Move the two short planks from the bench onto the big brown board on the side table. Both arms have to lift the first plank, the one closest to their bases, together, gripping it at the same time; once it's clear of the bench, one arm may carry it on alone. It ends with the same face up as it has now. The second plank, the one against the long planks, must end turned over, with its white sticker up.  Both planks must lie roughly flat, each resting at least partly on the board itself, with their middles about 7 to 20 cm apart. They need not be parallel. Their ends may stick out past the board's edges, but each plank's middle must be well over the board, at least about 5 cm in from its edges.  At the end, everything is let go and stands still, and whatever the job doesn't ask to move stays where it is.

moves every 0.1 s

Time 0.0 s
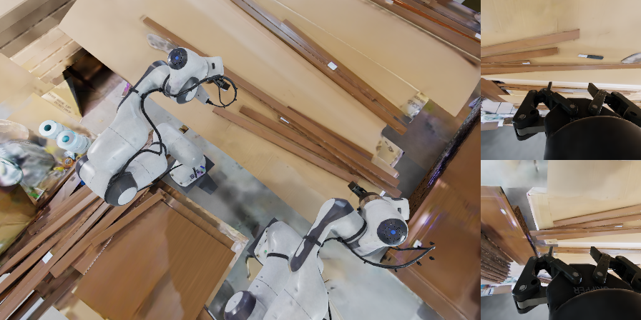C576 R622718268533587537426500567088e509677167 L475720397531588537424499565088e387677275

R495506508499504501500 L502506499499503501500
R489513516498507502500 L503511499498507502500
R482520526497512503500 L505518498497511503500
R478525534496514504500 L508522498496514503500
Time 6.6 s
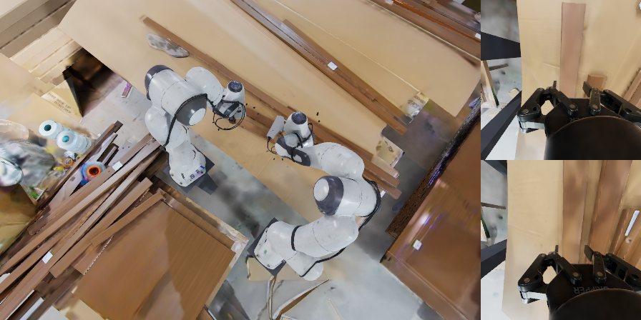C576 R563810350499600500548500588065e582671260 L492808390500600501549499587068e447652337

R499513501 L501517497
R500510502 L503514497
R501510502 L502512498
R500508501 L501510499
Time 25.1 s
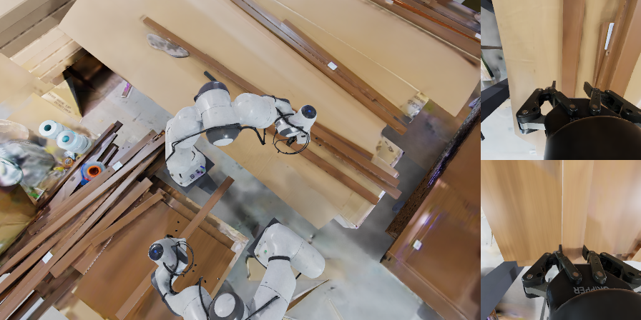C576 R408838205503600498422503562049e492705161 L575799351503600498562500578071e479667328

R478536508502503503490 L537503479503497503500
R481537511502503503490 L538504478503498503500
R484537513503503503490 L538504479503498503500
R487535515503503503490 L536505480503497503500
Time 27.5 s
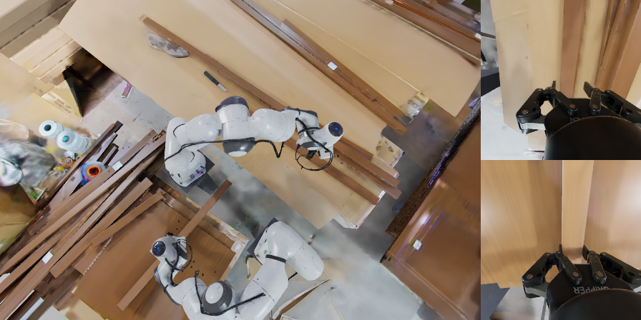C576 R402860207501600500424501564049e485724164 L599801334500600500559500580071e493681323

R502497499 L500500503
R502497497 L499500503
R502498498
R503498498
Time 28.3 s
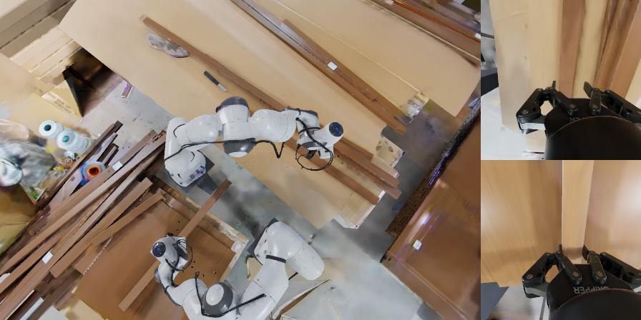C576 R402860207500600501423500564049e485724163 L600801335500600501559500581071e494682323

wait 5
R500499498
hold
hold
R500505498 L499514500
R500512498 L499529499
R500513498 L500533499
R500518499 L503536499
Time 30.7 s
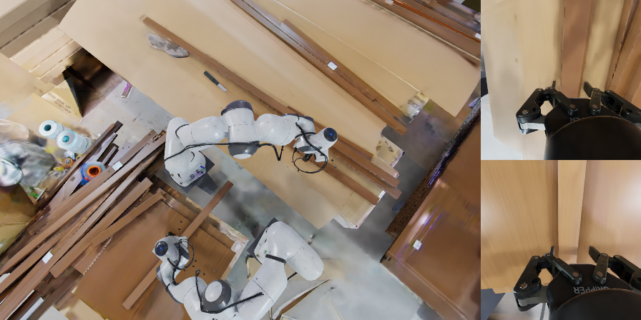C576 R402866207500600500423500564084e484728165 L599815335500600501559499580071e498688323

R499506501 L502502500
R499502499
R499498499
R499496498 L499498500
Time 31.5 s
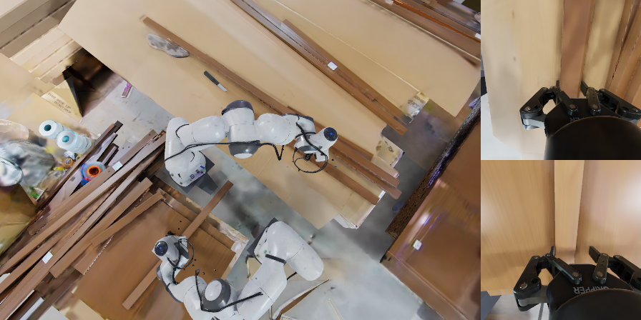C576 R401866208499600501422498563084e484729165 L600815335500600500559500581053e498689324

R524452508 L499499500500500500460
R533449507498501498500 L499499501500500500460
R542449509497501497500 L499497501500500500460
R547451509497501497500 L499494501500500500460
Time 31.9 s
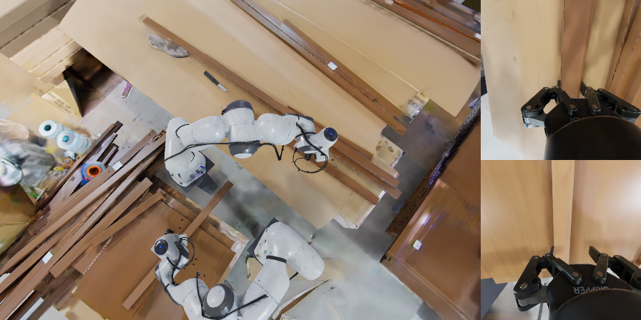C576 R404855213497600503423496564084e487720163 L600815335500600500559500581050e498689324

R551453511497501497500 L499492501
R545463507497501497500 L499492501
R546465507497500497500 L499490501
R547466508497500497500 L499487501
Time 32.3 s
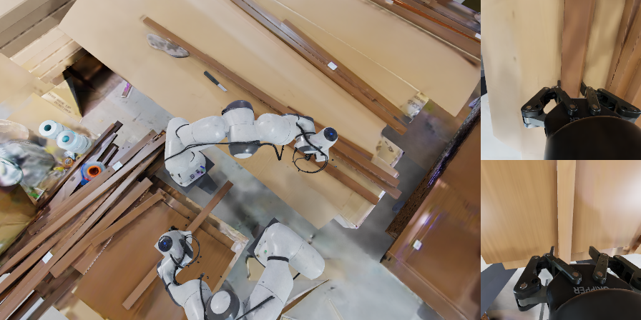C576 R412845217498600502424497564084e490710161 L600815335500600500559500581050e498689324

R549465512497500497500 L499485501
R543470509497500497500 L499485501
R545469509497500498500 L498483500
R546469509497500498500 L498481500
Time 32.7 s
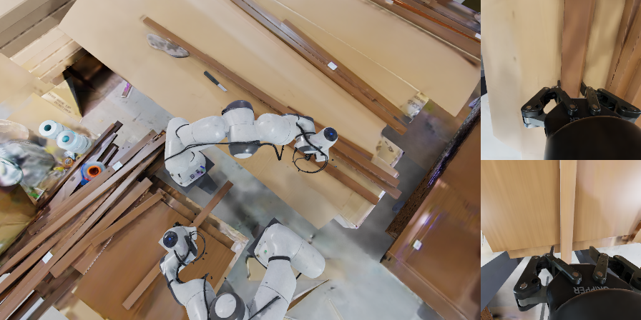C576 R420838223498600503424497565084e493702161 L600815335500600500559500581050e498689324

R549467511497500498500 L497478499
R544472507497500498500 L497478499
R545471508497500498500e522464502 L496473497
R546470509497499498500e523464503 L493469495
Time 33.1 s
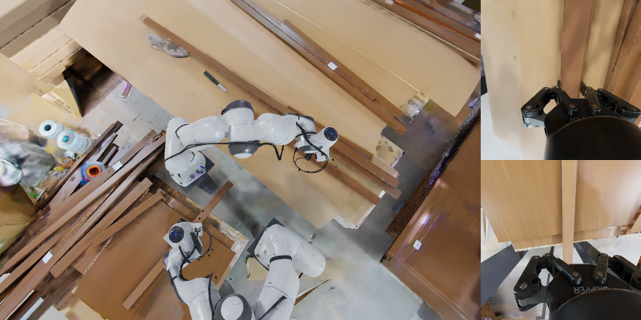C576 R428830229498600503425497566084e497695162 L600814335501600500559499581050e498688324

R549469513497499498500 L491465493
R544475507497499497500 L489467494
R551470511496500497500 L486455492
R557465515496499497500 L483444490
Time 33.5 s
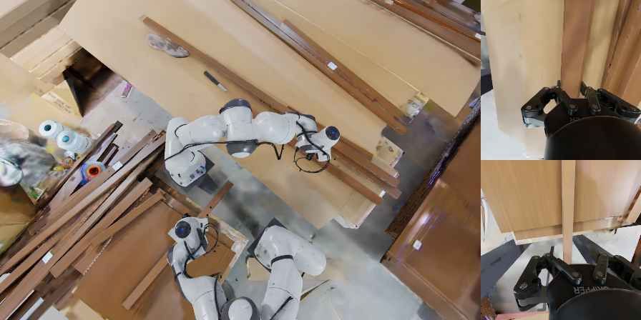C576 R436822236497600504425495566084e502688162 L600808333501600499560500580050e496685324

R564460522496499496500 L483427490
R569458523495499496500 L484413491
R556472509494499496500 L485428495
R556475507493499497500 L485427500500497502490
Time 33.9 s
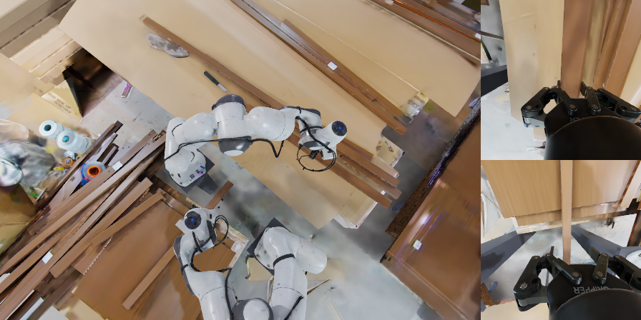C576 R448809247496600506426493567084e509679164 L599790331501600498560501580050e490677323

R557475508494499496500 L486427504499496503490
R561470516495498496500 L487433513494491506490
R565468519495498497500 L490437520490486509490
R562473516495498497500 L494450522487483509490
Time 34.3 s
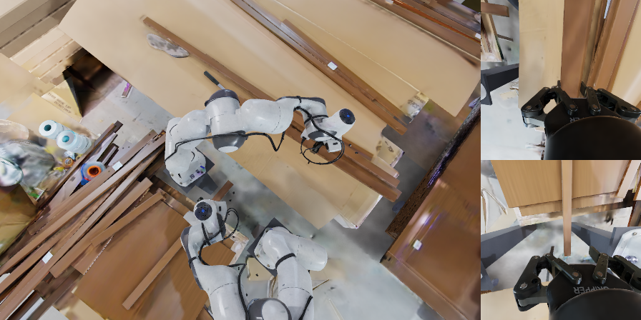C576 R459798256495600506426492567084e516672166 L596774335495600494554508584050e485672325

R559479513495499497500 L498462520485483508490
R553485509495499496500 L501473515486485506490
R551487509496499496500 L503480509486486506490
R551486510497498496500 L505484506485486506490
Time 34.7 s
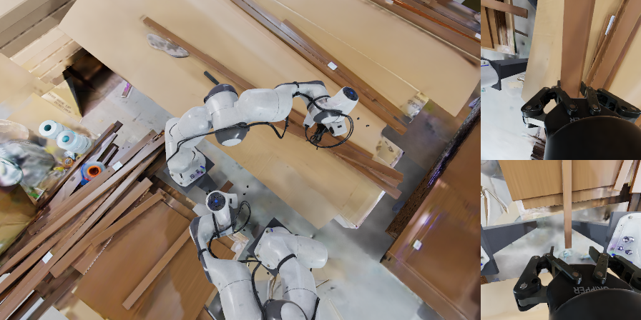C576 R470789263493600505427492568084e522668167 L593767343490598480541522588050e486673331

R551486511498498496500 L506484503485486505490
R553485512499499496500 L506484504485486505490
R554484514500499495500 L505483504484486505490
R554483513501499495500 L504482503484487504490
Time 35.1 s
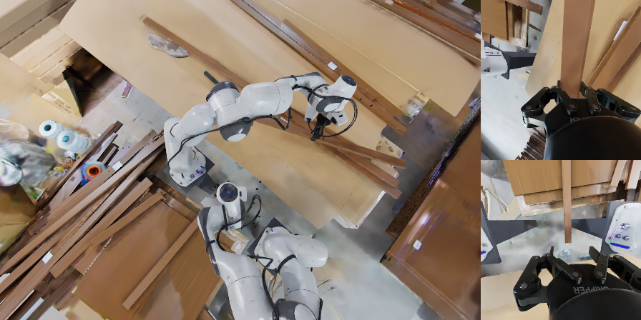C576 R479783270490599504428490568084e526667167 L593766346488593466529536589050e488677336

R556483514502499495500 L503482502484487504490
R557482513502499496500 L503482502483487504490
R556484511502500496500e500520475 L502482500484487504490
R557485511502500496500e498520476 L502482500483487503490
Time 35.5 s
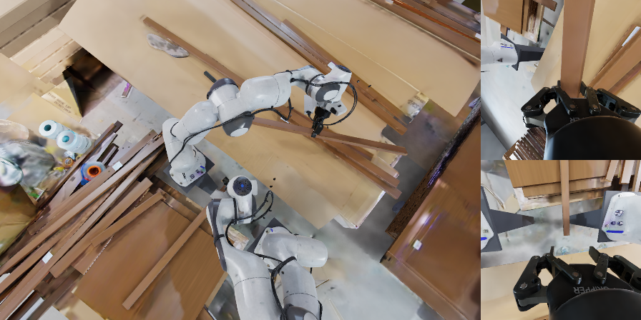C576 R489776277487599507428485568084e527668165 L592765349490588453518548586050e488679342

R558485511503500496500 L502482499482487503490
R559487511503501496500 L501482498482488503490
R560487511503501498500 L501481498482488502490
R560489510502501499500 L501481498482488502490
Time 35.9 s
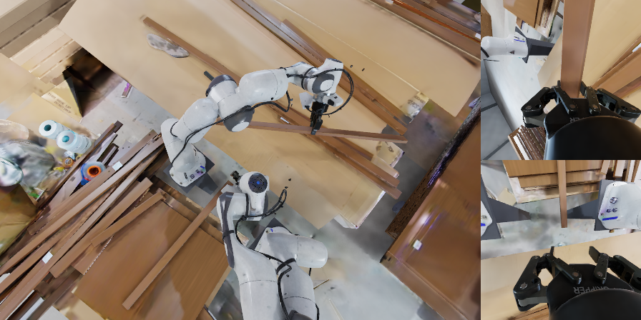C576 R500769284484598513430479568084e526670162 L591764352495579439508561579050e488681347

R558490509502501499500 L501481497482488502490
R558492508502501499500 L499481496482488501490
R558493507502501500500 L498482495481488501490
R556494506503501500500e486509498 L497482494481488501490
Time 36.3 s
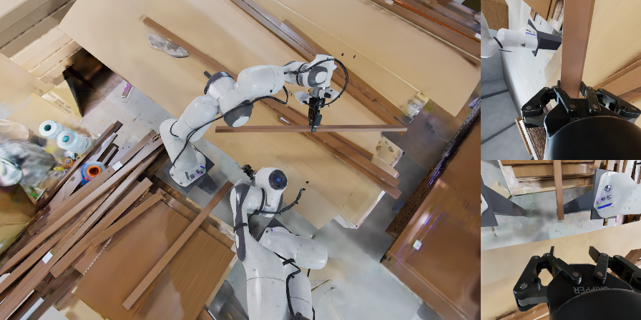C576 R512763291479596520432471567084e525670163 L590763354502570428500572570050e486681351

R557496506503502501500e485507500 L496482494481488500490
R557497505504502502500 L495481494480489500490
R554498504504502503500 L495481494481489499490
R552499504505502504500 L494480494481489498490
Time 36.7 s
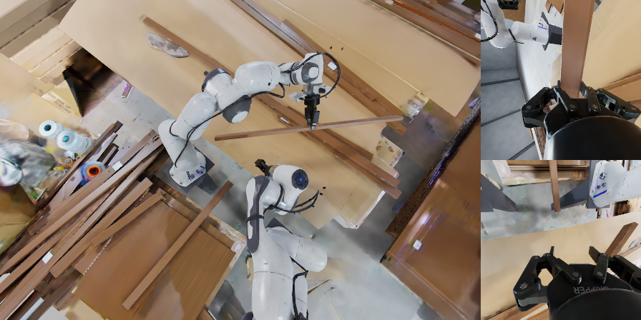C576 R526757298474593527436462566084e522670165 L589762355510558419493581558050e484681355

R551500505506502505500 L494479494481489497490
R547502505506502505500 L494478493481490496490
R546504507506501507500 L493477493481490496490
R544506510506501509500e505479529 L492476493481490495490
